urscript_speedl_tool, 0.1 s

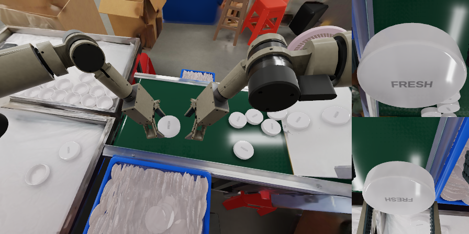R 38 459 225, -37 93 1, -2 0 -100, 75. L -48 482 238, 38 92 -2, 1 1 100, 73. Base. Head 0 60. Camera 637, 0 87 50, 100 0 0

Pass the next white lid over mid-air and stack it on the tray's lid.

speedl(in_tool([0.000, 0.000, 0.000, 0.00, 0.00, 0.00]), a=5) # right
rq_move(1) # right
speedl(in_tool([0.207, 0.094, -0.022, -0.03, -0.06, -0.19]), a=5) # left
rq_move(67) # left
set_base([0.000, 0.000, 0.00])
set_head([0.00, 0.00])
